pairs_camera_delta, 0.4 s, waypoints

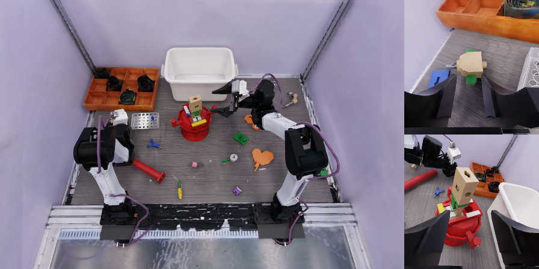R 49 -134 910, -100 -9 1, 9 -98 19, 72. L -413 -32 1083, -52 -61 60, 84 -25 47, 42. Camera 968, 0 -49 -87

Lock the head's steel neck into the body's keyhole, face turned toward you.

R: grip=-1 | L: position x=+0 y=+2 z=+3 rotation rx=-0.4 ry=+0.1 rz=+0.2 grip=+1
